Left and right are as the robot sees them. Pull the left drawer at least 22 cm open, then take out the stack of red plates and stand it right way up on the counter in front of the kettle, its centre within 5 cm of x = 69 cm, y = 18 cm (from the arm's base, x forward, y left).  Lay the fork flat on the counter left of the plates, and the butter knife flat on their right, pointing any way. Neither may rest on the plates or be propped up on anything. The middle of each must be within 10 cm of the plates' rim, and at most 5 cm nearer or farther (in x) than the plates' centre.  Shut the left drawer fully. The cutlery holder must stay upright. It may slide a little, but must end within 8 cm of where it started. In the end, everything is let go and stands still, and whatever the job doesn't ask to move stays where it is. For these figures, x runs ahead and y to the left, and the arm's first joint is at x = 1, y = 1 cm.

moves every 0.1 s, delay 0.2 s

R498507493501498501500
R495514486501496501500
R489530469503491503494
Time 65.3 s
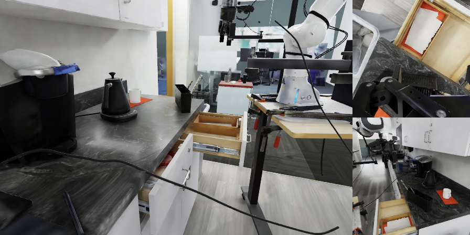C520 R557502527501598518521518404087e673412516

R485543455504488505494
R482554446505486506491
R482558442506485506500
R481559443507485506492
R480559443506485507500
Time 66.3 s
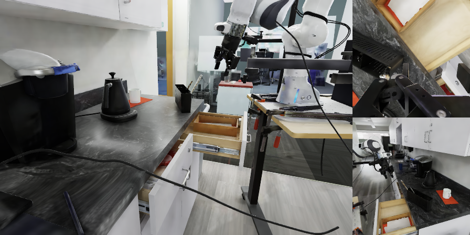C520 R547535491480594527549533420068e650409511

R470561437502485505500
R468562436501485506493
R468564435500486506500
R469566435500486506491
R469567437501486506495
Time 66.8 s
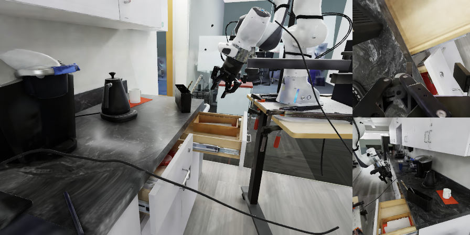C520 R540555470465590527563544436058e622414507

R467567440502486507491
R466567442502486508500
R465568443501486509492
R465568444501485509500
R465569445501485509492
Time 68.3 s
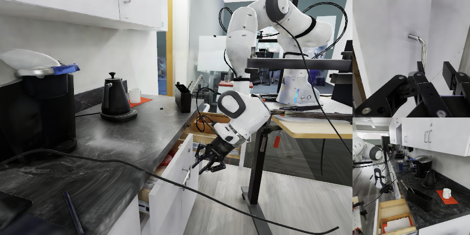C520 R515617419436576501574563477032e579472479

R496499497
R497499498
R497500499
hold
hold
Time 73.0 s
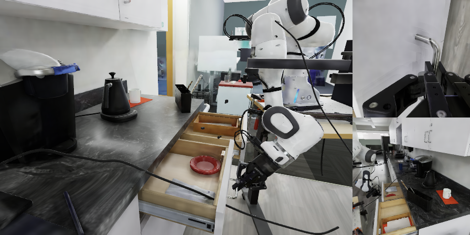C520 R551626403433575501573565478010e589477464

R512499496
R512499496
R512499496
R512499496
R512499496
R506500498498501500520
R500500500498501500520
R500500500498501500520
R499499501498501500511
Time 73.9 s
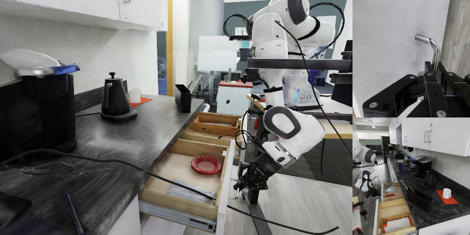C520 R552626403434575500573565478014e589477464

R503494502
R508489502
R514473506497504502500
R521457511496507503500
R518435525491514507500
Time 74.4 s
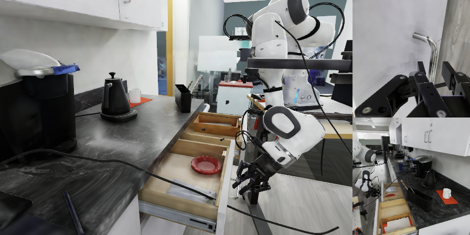C520 R552626402434576500574564478030e589476464

R512418538488521510500
R506409549486526512500
R503405556485528513500
R496417559485529511500
R491429559486529509500
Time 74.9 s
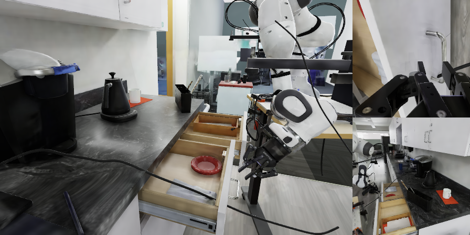C520 R556608406431572503565563457030e592462467

R480454558487531505500
R471475555489532501500
R463497551489532497508
R459513546489532494508
R454523541489533492509
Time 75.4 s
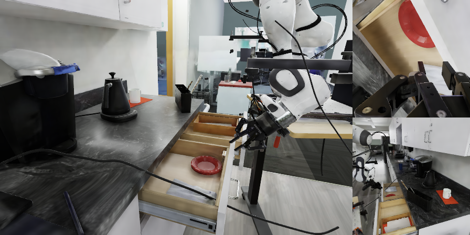C520 R548591423431570517541558429031e594446477

R452530537489533491500
R452535533489533490506
R453538531489533490500
R456538526490532489506
R459537521491531488500
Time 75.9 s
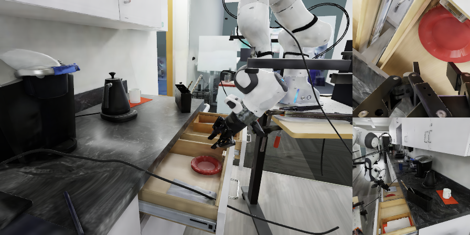C520 R530598438448580531515544411044e585451486

R468533508491530487500
R476529496490529487500
R490523478490529486500
R500519466490529485500
R510514456491529484500
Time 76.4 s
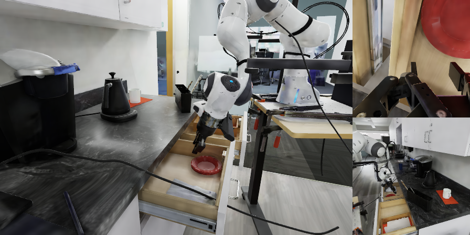C520 R515608445474590535485532406049e576465492

R516511451492528483500
R518510454494526484500
R518509458495523485500
R515509469497517488500
R514508477499513491500
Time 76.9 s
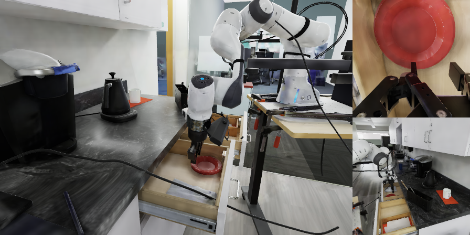C520 R516611429501597525459523412049e573477491

R512506488501508493500
R512503494502505495500
R512501498503503496500
R512499499503502496500
R513499500504502496500
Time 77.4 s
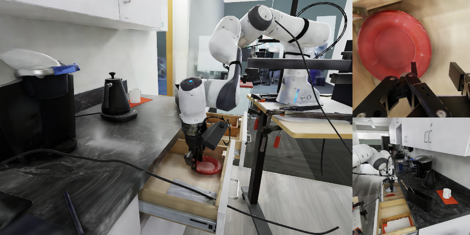C520 R517614422510598520450522416049e573485489

R513499500504502496500
R511499499503501497500
R507499499
R503500500
R500500502
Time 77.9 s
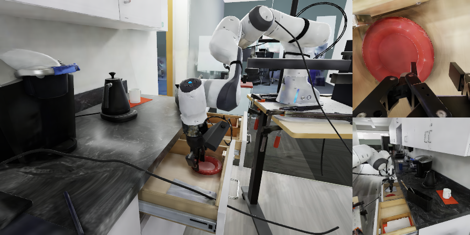C520 R520613422514597522450526417049e573486488

R499501502
R499501502
hold
hold
hold
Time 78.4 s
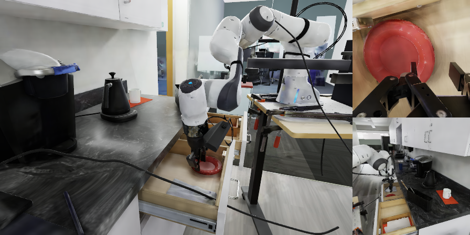C520 R520613422514596522450527418049e573486487

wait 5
R501503501
R502507502
R503516504
R504524505
R504527505
R503527503
R501521501
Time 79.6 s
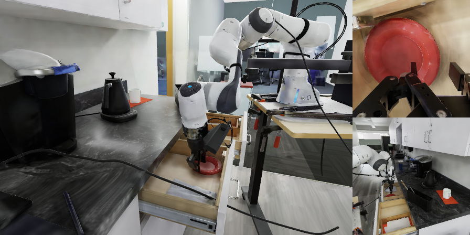C520 R521617424515596523450528418049e573487487

R499515499
R496508497
R495504496499499503500
R495502495499499503500
R495502495
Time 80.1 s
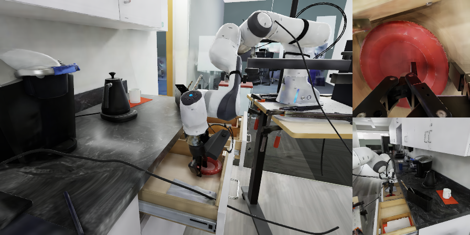C520 R523623426516596523449528418049e573491488

R496502496500499503460
R496501497500499502460
R496501497500499502460
R496500498500499502464
R497500500500499502474
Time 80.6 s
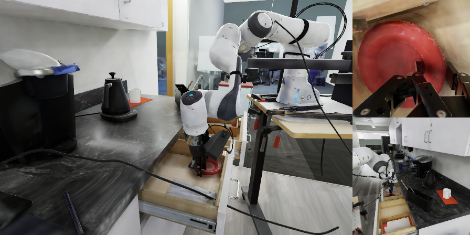C520 R522624425515596522449527418031e573491487

R498501500500500501474
R499501501500500501475
hold
hold
hold
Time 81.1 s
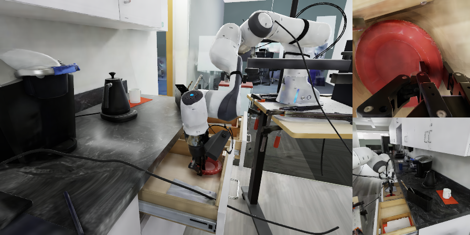C520 R522623425514596522449526418025e573491487

R497494500
R495488500
R489471500
R485455500
R485438500
R489426502501499498476
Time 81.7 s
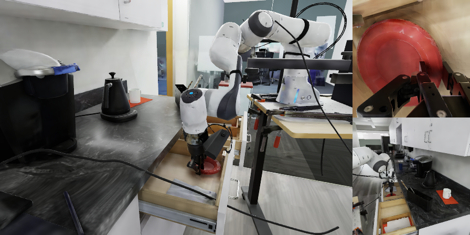C520 R519621424512597522449525418024e573489487

R498432504501499495478
R506443506501498494478
R513463508501498494478
R516479508501498493490
R517488508501498493490
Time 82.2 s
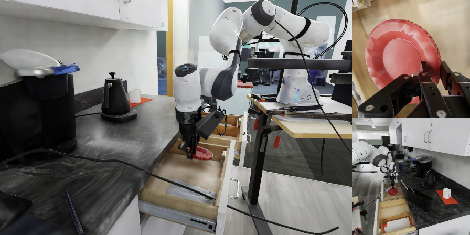C520 R511602422508597521446522419022e574479488

R517491507501498493490
R515491507500498494490
R514490506500498494490
R511490506500498495490
R507490504500499497490
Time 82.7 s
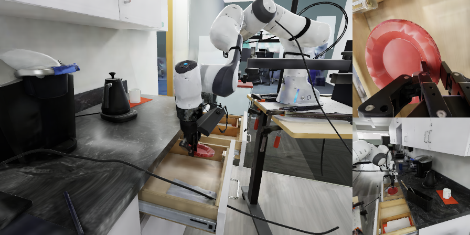C520 R513600423510597522447524419022e574477488

R504493502
R502497500
hold
R500502499
R499503499
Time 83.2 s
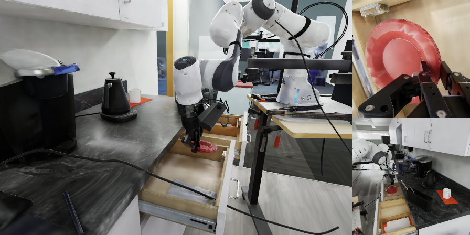C520 R515597424514597522449526418022e574474490

R498502499
R498502499
R497502499
R497502499
R497502499
R497502499
R497502499
R497502499
R497502499
R498502499
R499502498
R499502498
